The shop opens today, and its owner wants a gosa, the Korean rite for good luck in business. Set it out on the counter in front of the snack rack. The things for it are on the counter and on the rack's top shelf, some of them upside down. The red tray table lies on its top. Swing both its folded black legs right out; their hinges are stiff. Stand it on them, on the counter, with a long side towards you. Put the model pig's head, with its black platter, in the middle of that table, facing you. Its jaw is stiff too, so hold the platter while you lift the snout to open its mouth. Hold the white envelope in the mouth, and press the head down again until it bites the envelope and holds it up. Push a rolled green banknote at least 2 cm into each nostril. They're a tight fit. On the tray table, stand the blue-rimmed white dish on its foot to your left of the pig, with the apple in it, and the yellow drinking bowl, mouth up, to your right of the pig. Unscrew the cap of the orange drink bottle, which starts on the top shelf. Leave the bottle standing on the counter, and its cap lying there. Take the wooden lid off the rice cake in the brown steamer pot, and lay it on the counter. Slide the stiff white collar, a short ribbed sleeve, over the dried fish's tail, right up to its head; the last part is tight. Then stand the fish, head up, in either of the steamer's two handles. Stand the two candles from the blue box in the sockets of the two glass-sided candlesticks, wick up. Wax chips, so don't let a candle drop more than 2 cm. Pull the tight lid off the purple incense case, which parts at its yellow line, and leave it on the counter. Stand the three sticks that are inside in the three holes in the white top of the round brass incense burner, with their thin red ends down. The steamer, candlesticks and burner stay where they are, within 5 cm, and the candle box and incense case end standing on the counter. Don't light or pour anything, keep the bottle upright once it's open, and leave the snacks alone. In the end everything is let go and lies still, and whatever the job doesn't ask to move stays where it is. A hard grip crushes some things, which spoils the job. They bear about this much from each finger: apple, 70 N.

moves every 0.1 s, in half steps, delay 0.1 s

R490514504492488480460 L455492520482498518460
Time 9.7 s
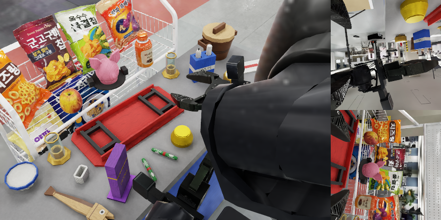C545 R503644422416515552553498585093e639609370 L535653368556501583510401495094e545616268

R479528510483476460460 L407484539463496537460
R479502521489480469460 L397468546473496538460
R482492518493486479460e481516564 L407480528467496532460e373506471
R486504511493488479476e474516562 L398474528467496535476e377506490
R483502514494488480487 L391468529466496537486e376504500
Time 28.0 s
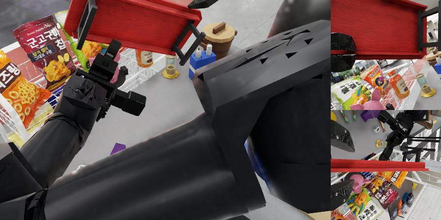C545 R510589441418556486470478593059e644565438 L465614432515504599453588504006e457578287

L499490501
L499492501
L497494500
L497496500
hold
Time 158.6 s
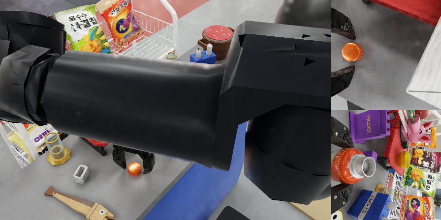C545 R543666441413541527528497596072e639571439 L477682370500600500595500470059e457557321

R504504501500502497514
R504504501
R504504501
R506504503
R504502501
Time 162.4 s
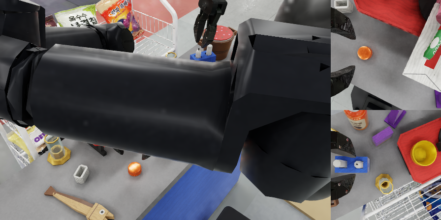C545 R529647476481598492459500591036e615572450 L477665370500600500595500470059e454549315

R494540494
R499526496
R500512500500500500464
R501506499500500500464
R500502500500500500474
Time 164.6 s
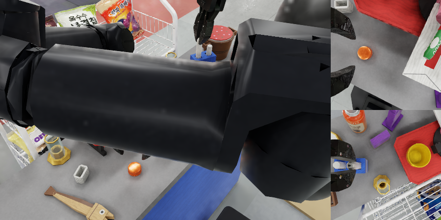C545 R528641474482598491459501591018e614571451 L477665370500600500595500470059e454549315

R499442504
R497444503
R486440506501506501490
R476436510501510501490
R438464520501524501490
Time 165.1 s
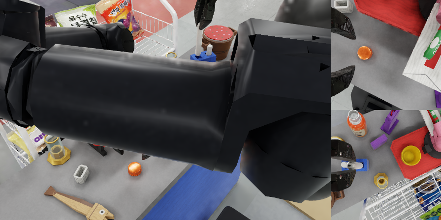C545 R527627475481598492462501592018e610566452 L477665370500600500595500470059e454549315

R408494532500538500490
R404512525499538499490
R412514531500538500490
R445526521500524500490
R477534511500512500490
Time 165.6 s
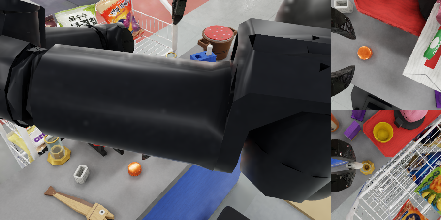C545 R506627481480598498490500599018e587568453 L477665370500600500595500470059e454549315

R496522507500506500490
R499504501
R500494503
R499494501
R499494501
R499494501
R499496501
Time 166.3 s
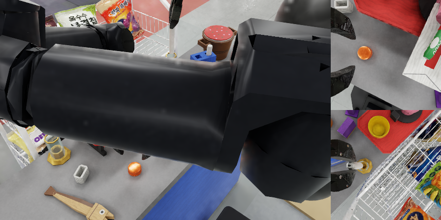C545 R504631482480598499494500600018e583570451 L477665370500600500595500470059e454549315

hold
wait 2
R500506500
R500514500
R500536497
R500554497
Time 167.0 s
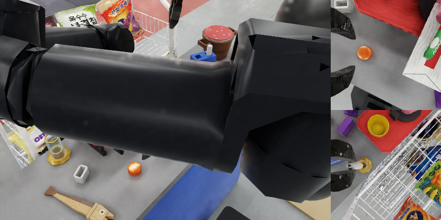C545 R504632483479598499494499600018e583572451 L477665370500600500595500470059e454549315

R501564496
R503564494
R501546493
R501530496
R500516497
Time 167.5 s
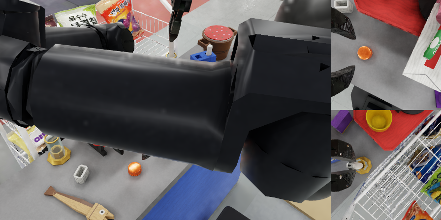C545 R504645483479598499494499600018e583579448 L477665370500600500595500470059e454549315

R501514496
R499512496
R499512496
R500512497
R500514497
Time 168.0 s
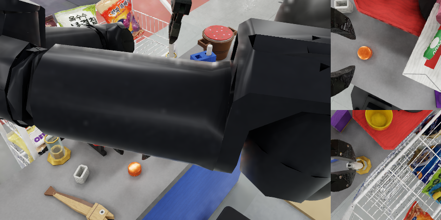C545 R504647483479598499494499600018e583580447 L477665370500600500595500470059e454549315

R500514497
R500514494
R500510497e499514493
R500508497e499512493
R501506499
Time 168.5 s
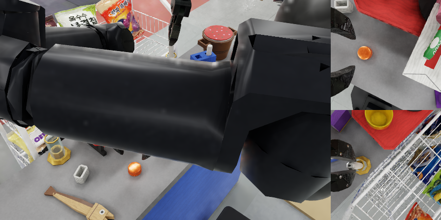C545 R504649482479598499494500600018e583582446 L477665370500600500595500470059e454549315

R501504499
R501504499
R501504499
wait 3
R500512500
R500524500
R501522499
R501514499
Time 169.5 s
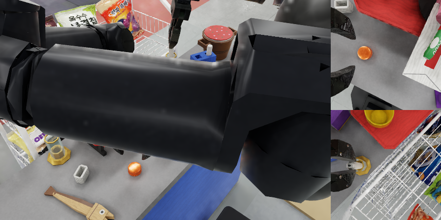C545 R504652482480598499494500600018e583583445 L477665370500600500595500470060e454549315

R499504499499500501519
R499502499499500501519
R500500500500500500516
R500500500500500500507
hold
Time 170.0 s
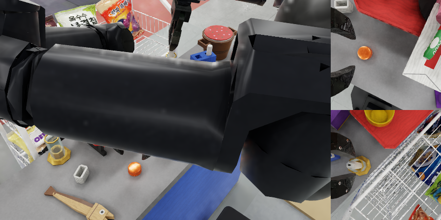C545 R504653482479598499494500600034e583584445 L477665370500600500595500470060e454549315

hold
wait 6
R514464500500500503500
R530428499500500506500
R569442502499496524500
R598474496496492544500
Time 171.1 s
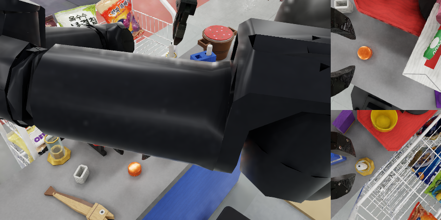C545 R509645482474597498493501600035e591583446 L477665370500600500595500470060e454549315

R620500496494494545500
R579498495499496530500e627534444
R589500502499498530500e620526428
R558498496499496524500
R590506506497502525500
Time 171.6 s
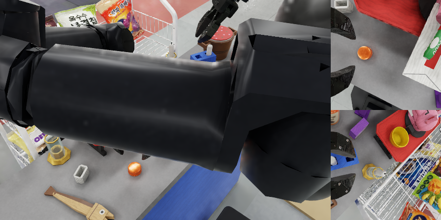C545 R530643480445583492487501599035e627592433 L477665370500600500595500470060e454549315

R603496493497494542500
R589508504496500524500
R540510509
R501496501
hold
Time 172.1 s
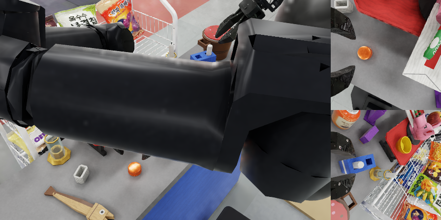C545 R545643480430571489484500599035e641596419 L477665370500600500595500470060e454549315

hold
R487514499
R473530496
R465540490500498500500
R465540490
R473528493
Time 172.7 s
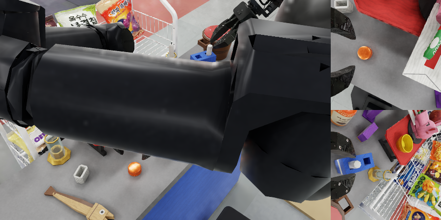C545 R540649479430571489484500599035e638598420 L477665370500600500595500470060e454549315

R483518494
R492508500500498500465
R497504500500498500465
R499500501500500500475
R500500500500500500482
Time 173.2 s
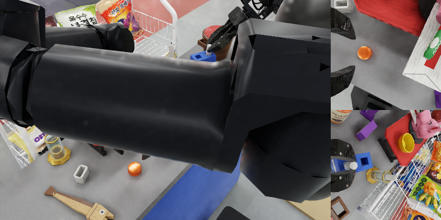C545 R537652478430571488483500599019e636599420 L477665370500600500595500470060e454549315

R500500500501500499482
R500500500501500499482
hold
hold
hold
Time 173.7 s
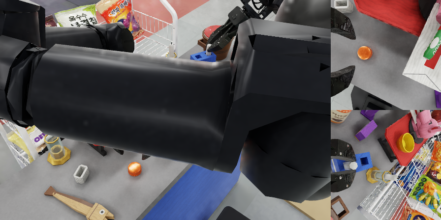C545 R537652479431571488483500599019e636599420 L477665370500600500595500470060e454548312

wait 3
R499496499 L497454492523500489476
R500490500 L496408484545502480476
R499480501 L484382479552500479481
R499472501 L493380482552500479493
R499462501 L487380482552500479500
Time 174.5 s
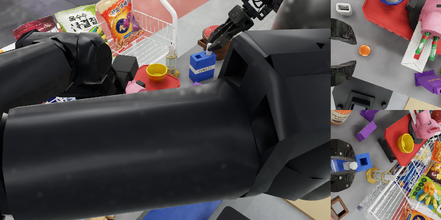C545 R537650478431572488483500599019e636598421 L477647366515595529595495468038e453545281

R499456501 L489382480551500477500e582530311
R500448503 L486384477551498480500e598536338
R499442501 L489386475550498479500
R499440501 L490390473548500477500
R499440501 L486390475550500479500
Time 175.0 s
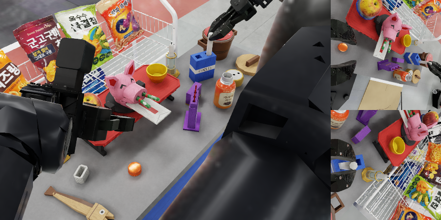C545 R537639478431572488483501599019e637596423 L476616361534566568592492462037e473550239

R497440503 L483394472548498477500
R497442503 L486396472548498477500
R492432491494500506490 L490444484528498486500
R484422479489502506490 L493492493506498494500
R465432445469506508490
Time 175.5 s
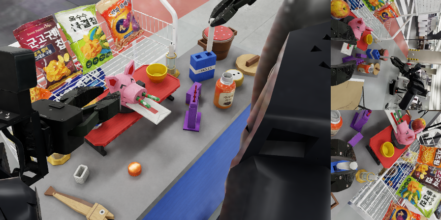C545 R536624476430570485484504599019e637593426 L473593356541532585591491459037e488553227

R446446409449508514490
R437460394442508515490
R437460394442508515490
R437460394442510515490e431556479
R437460394442510515490e452542477
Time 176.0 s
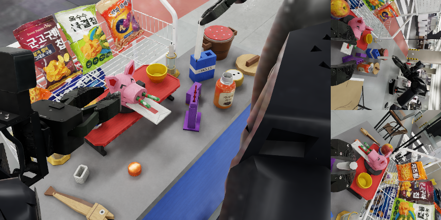C545 R523613452422550462489548587019e626601426 L474593356542532585591490459037e488553227

R441462398442510515490
R439464394435512517490
R431466374422514518490e463564418
R427470361415514520490e473570388
R424474358409516520490e489566364
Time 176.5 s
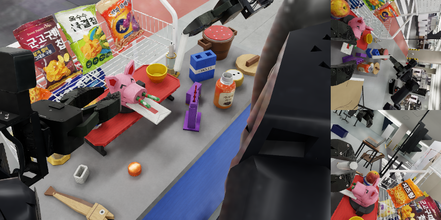C545 R509607428415521453487579560019e618610416 L474593356542532585591490459037e488553227

R427488361411514515490e498556350
R441510375426508511490
R444500390438510514490
R442496388436510515490e499506368
R444494390436510515490e517490398
